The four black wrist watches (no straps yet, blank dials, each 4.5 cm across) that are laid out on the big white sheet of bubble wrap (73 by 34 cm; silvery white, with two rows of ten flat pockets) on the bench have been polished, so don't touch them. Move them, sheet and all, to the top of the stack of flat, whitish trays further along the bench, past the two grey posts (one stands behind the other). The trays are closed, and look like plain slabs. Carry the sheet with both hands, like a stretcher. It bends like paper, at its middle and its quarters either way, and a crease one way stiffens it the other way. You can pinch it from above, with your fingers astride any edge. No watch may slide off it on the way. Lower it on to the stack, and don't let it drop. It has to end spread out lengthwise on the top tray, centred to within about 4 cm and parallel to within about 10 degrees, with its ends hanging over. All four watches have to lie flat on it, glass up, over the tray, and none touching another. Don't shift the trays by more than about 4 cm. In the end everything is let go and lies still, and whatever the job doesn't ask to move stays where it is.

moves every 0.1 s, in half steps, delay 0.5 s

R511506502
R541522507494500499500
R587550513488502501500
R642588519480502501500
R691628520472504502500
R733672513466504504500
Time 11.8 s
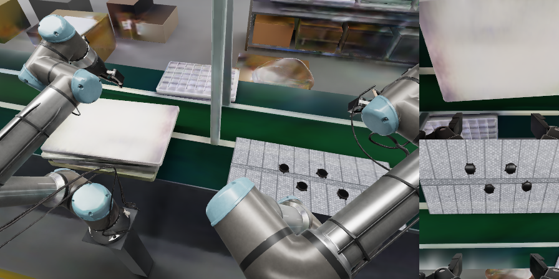C550 R623644390511587548403499523087 L407650441508589544403498522087

R689646508472502502500
R702676495468502505500
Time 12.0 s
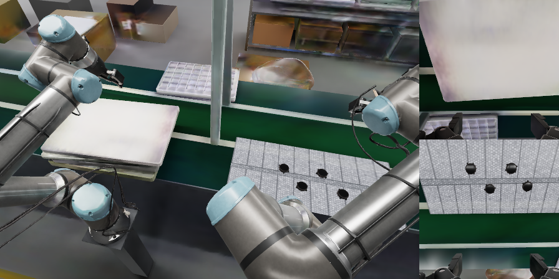C550 R625645391511588547403500523087 L407650441508589544403498522087

R709708481464500506500
R666672481471500507500
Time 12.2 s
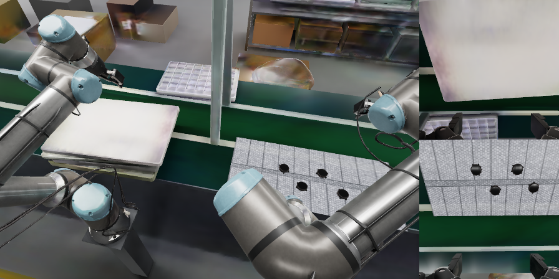C550 R634650392511590543403501524087 L407650441508589544403498522087

R677706466469500507500
R625654472477500505500
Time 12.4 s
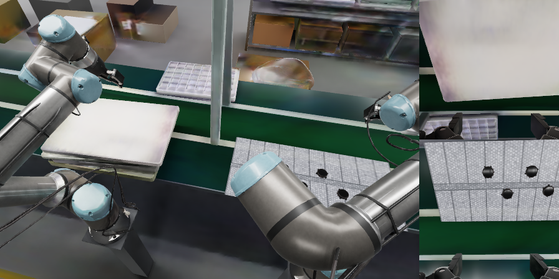C550 R648660393511593536403502525087 L407650441508589544403498522087

R634688457473498508500
R635714443470498511500
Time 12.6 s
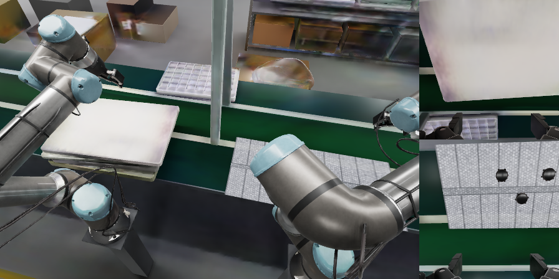C550 R660670393510595530403502525087 L407650441508589544403498522087

R606676451475498508500
R602692442476498510500
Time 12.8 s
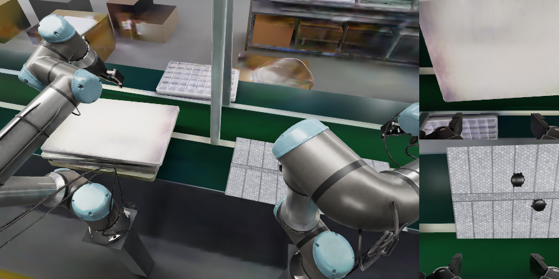C550 R671682391509597524403503525087 L407650441508589544403498522087

R589688439476496510500
R576678438477496509500
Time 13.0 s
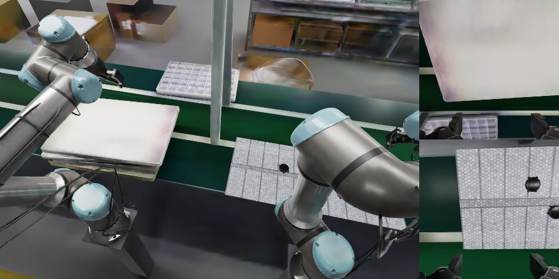C550 R679692389508598519403503525087 L407650441508589544403498522087

R558646448481496508500
R537600463487498507500
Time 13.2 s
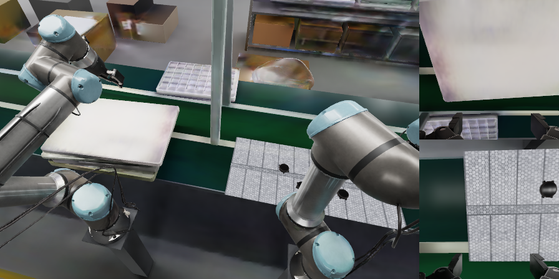C550 R687704386505599513403502524087 L407650441508589544403498522087

R519562477493500504500
R509532488
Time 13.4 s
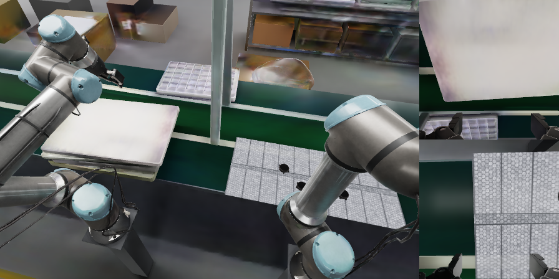C550 R693715383504600508403502524087 L407650441508589544403498522087

R505516493
R501508496
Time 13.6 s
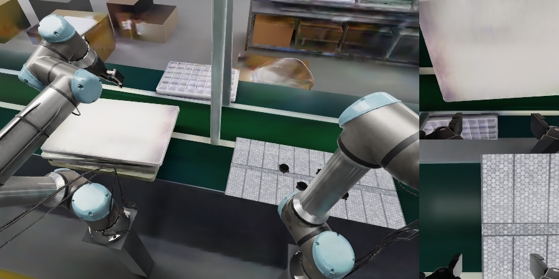C550 R697725379502600503403501523087 L407650441508589544403498522087

R502506498
hold
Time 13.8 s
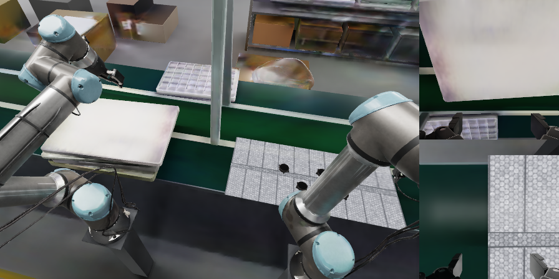C550 R699731377500600501403500522087 L407650441508589544403498522087

hold
hold
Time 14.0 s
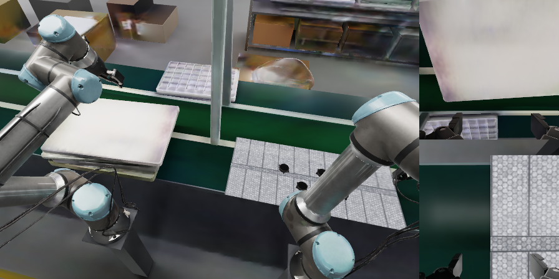C550 R700732377500600500403500522087 L407650441508589544403498522087

hold
hold
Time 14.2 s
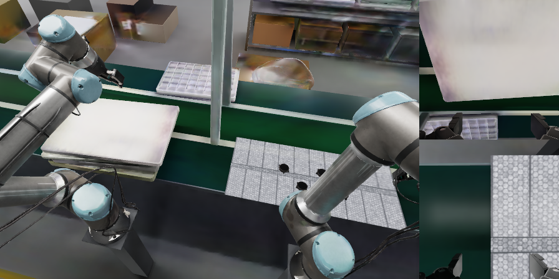C550 R700733376500600500403500523087 L407650441508589544403498522087

hold
L516508507498500498500
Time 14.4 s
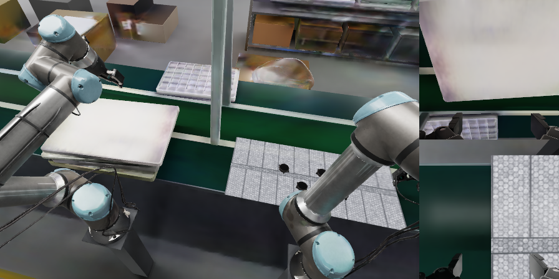C550 R700733376500600500403500523087 L407650441508589544403498522087

L565532522493502495500
L636568539484504493500
L724616547473504492500
L700604539476504493500
L761644520470504493500
L701612508476502495500
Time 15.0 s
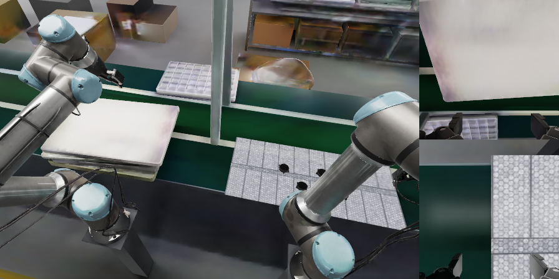C550 R700733376500600500403500523087 L407650442509590544403498522087

L760658480469502497500
L702624477475502499500
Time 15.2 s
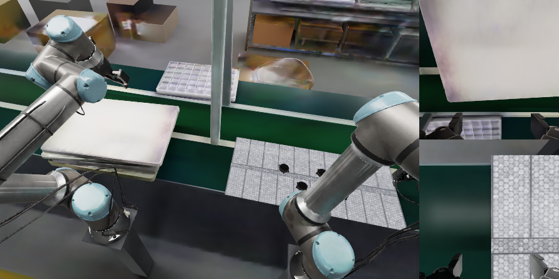C550 R700733376500600500403500523087 L416654444511591540403501523087

L758674437468502503500
L698638442476502503500
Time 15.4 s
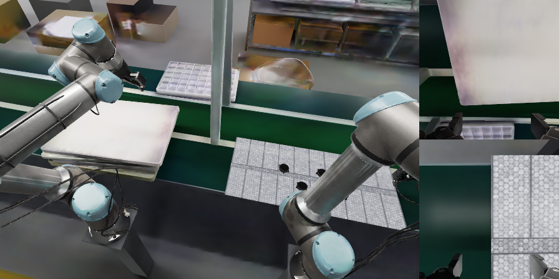C550 R700733376500600500403500523087 L434664447513593533403505524087

L743686395471500509500
L685646411479500507500
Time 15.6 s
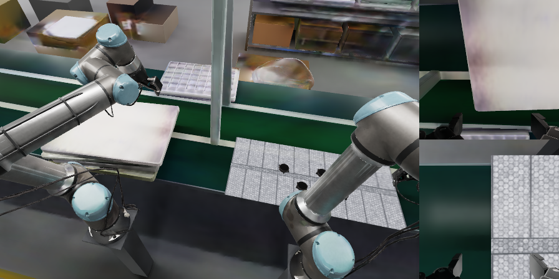C550 R700733376500600500403500523087 L444670448514595529403506524087

L713686363474500512500
L657644388482500510500
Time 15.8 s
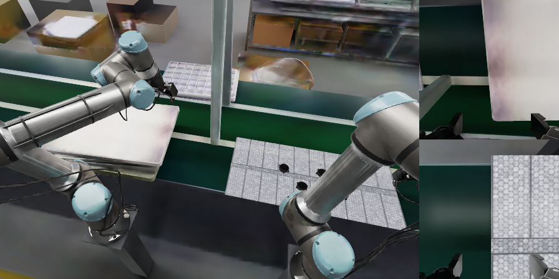C550 R700733376500600500403500523087 L458678446514596524403508524087

L671676350479500515500
L623634382484500512500
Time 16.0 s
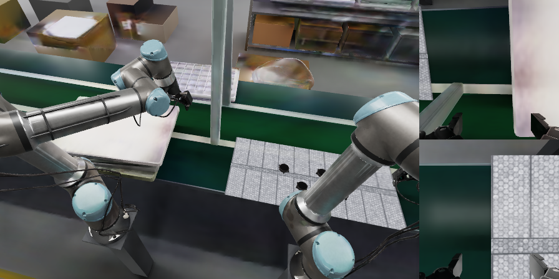C550 R700733376500600500403500523087 L475690440512598517403508524087

L625654357485498514500
L610652352485498516500
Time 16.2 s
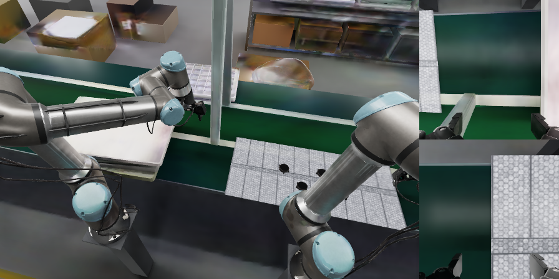C550 R700733376500600500403500523087 L484698435511599513403508524087

L589632367489498513500
L560596402492498510500
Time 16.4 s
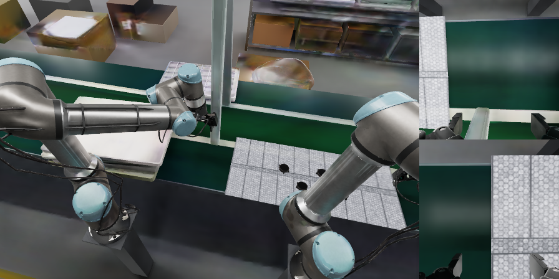C550 R700733376500600500403500523087 L497710426508599508403506523087

L535560437495500507500
L517532465
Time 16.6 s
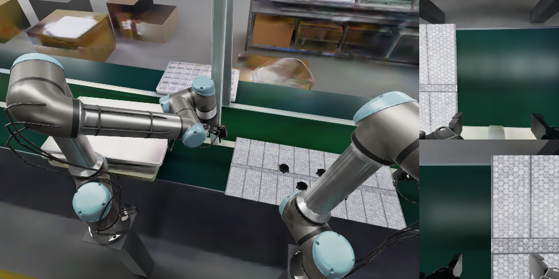C550 R700733376500600500403500523087 L505719418505600504403504523087

L509516484
L505508493
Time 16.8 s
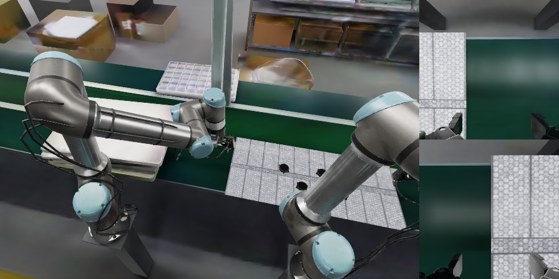C550 R700733376500600500403500523087 L510725411503600502403502522087

L503504495
hold
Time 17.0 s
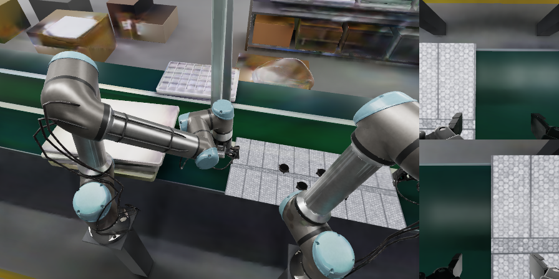C550 R700733376500600500403500523087 L513731405501600501402501522087

hold
hold
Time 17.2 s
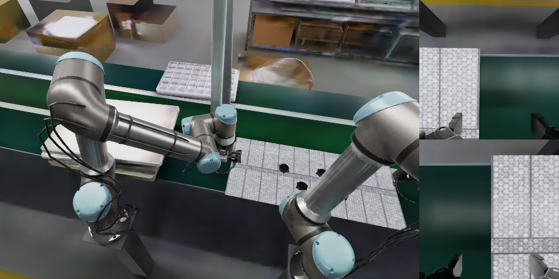C550 R700733376500600500403500523087 L514732404500600500402500522087

hold
hold
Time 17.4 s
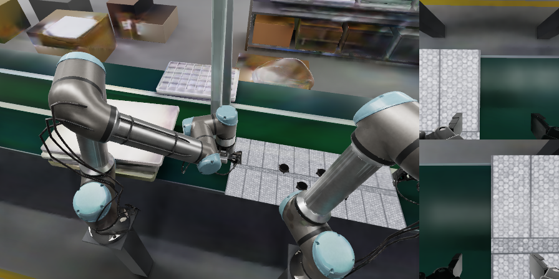C550 R700733376500600500403500523087 L514733403499600500403499522087

R500504500500500500460 L507504511500500500460
R500508500500500500460 L513508520500500500460
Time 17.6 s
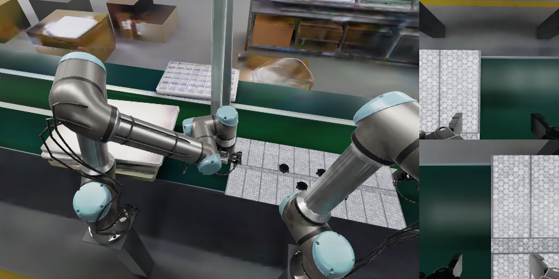C550 R700733376500600500403500523087 L514733403499600500403499522087

R500514500500500500460 L519512529500500500460
R498518500 L522516534
R496522501500500502471 L524518535500500500466
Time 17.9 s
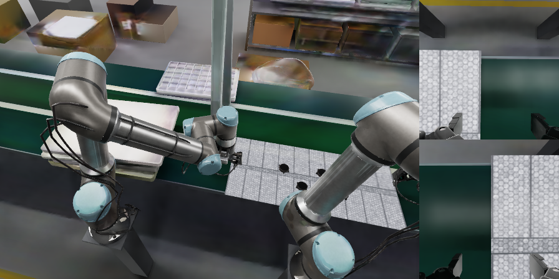C550 R700733376500600500403500523087 L514733403500600500403500522087

R496522501500500502486 L527518537500500500482
R498522500 L527518537
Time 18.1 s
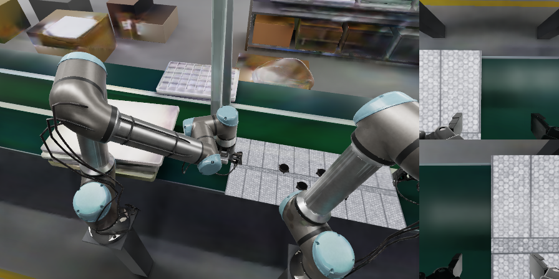C550 R700733377500600500403500523080 L515733404500600500403500522082

R498522500 L526518535
R498518500 L519514529
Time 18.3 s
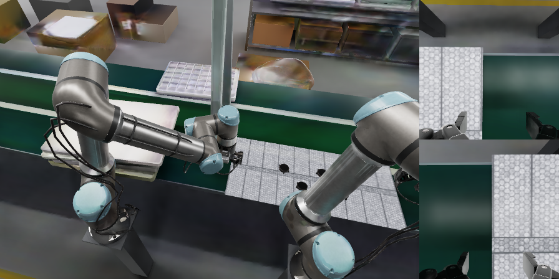C550 R700733377501600500403500523058 L516734405500600500403500522062

R498518500 L516514525
R498516500 L516516523
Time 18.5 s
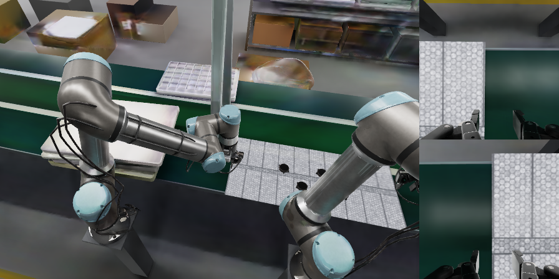C550 R700735377500600500403500523045 L518735408500600500403500523046

R498516500 L516516523
R498516500 L516516523
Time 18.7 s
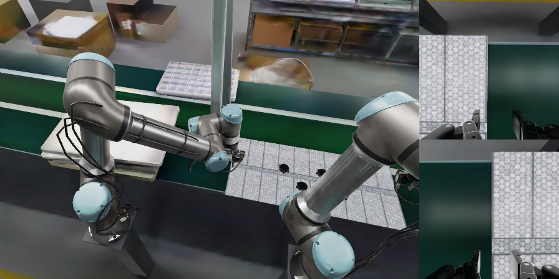C550 R700735377500600500403500523044 L519736409500600500403500523043

R498516498 L514516524
R498516498 L513516522
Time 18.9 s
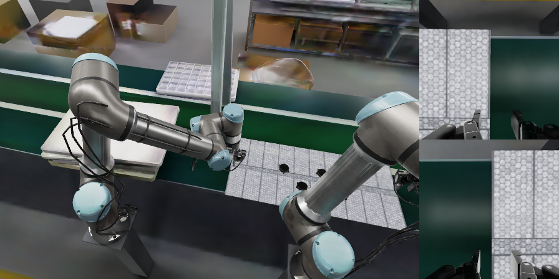C550 R700737377500600500403500523044 L521737411500600500403500523043

R498514498 L510512518
R498516498 L507514515
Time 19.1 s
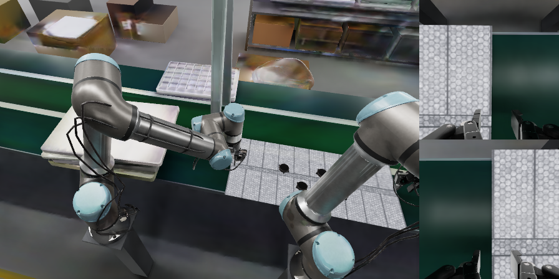C550 R700737377500600500403500523044 L522738412500600500403500523043

R498518498 L507514511
R498520498 L504514509
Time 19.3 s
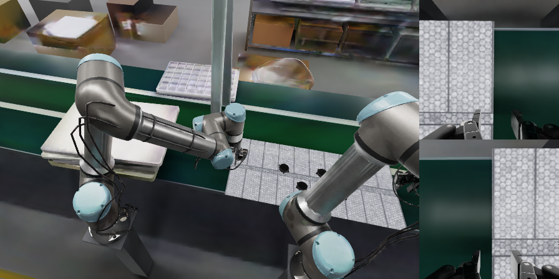C550 R700738377500600500403500523044 L523739414500600500403500523043

R498520500 L504514509
R498520500 L504514507
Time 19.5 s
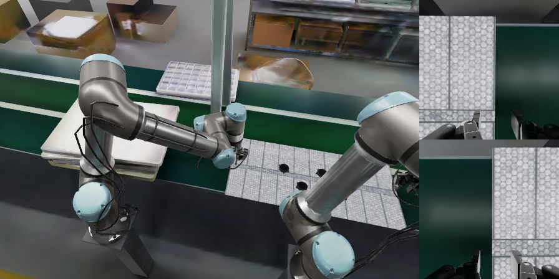C550 R700738377500600500403500523044 L524740415500600500403500523043

R498518500 L502512508
R496518499 L502512508
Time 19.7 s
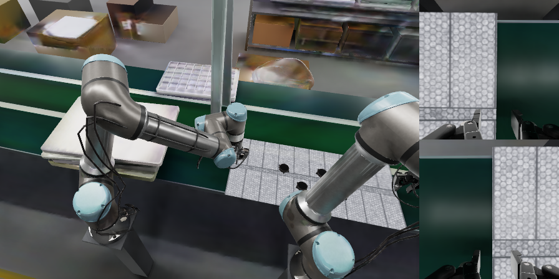C550 R700739377500600500403500523044 L524740415500600500403500523043

R496516499 L501510506
R496516499 L501510506
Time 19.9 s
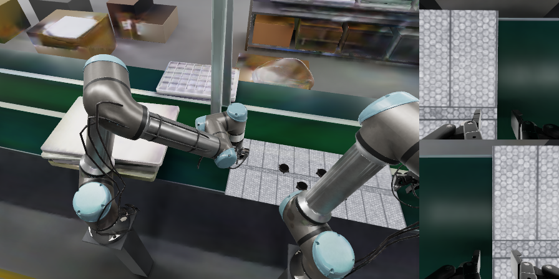C550 R700740377500600500403500523044 L524741416500600500403500523043

R498514498 L501510506
R498514498 L501510506
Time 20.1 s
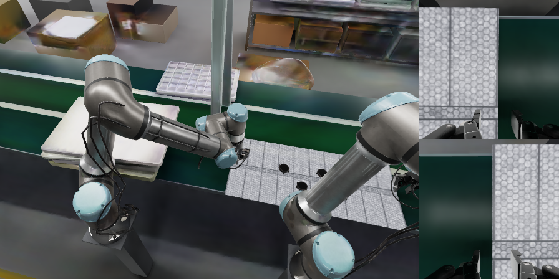C550 R700741377500600500403500522044 L525742416500600500403500523043

R498512498 L501508504
R498512498 L499508504
